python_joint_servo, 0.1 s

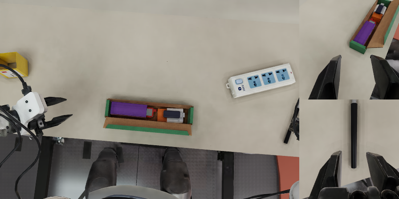R joints -82 -82 105 42 104 56 16, 262 -384 54, 22 -7 -97, -27 -96 0, 30. L joints 28 75 39 -21 -52 30 -62, 219 202 144, 43 -70 -57, -85 -53 1, 37. Camera 132 -12 852, 19 3 -98, 14 -99 0
right.servo_j([-1.436, -1.428, 1.825, 0.730, 1.823, 0.973, 0.274])
right.gripper.move(0.030)
left.servo_j([0.489, 1.313, 0.675, -0.369, -0.903, 0.518, -1.077])
left.gripper.move(0.037)

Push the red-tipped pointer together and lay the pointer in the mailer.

right.servo_j([-1.357, -1.339, 1.826, 0.841, 1.825, 0.912, 0.322])
